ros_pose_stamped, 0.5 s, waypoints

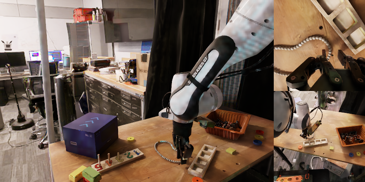R 468 -77 22, -2 0 -100, -85 53 2, 30. Camera 128 478 466, 70 -67 -25, -69 -72 -3
pose: {position: {x: 0.4675, y: -0.0768, z: 0.0217}, orientation: {x: 0.484, y: -0.875, z: -0.005, w: 0.010}}
gripper: {position: 0.0299}

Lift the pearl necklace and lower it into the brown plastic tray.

pose: {position: {x: 0.4696, y: -0.0770, z: 0.0154}, orientation: {x: 0.480, y: -0.877, z: 0.000, w: 0.002}}
gripper: {position: 0.0000}
